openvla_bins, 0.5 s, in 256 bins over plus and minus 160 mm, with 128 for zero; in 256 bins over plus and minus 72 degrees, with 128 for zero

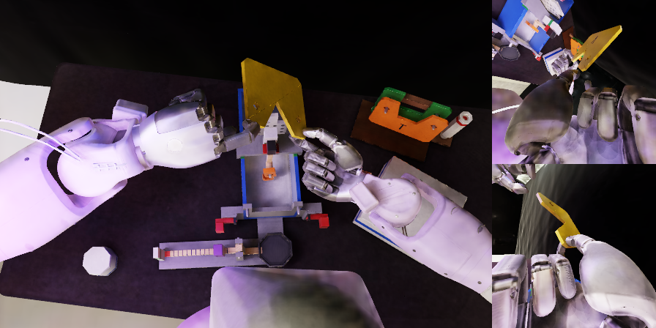R 101 -60 799, -65 -60 -46, 70 -24 -68, 5, tips -51 -88 190, -45 -97 190, -28 -77 100, -9 -79 93, 10 -87 83. L -11 -58 684, 59 -36 72, 69 -24 -69, 22, tips -48 80 195, -47 110 195, -23 75 103, -3 77 97, 16 85 87. Camera 1045, 0 -29 -96

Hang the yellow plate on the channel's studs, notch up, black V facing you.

128 128 128 128 128 128 0 128 128 128 128 128 128 128 128 128 128 128 128 128 128 128 138 121 142 127 128 127 65 128 128 128 128 128 128 128 128 128 128 128 128 128 128 128
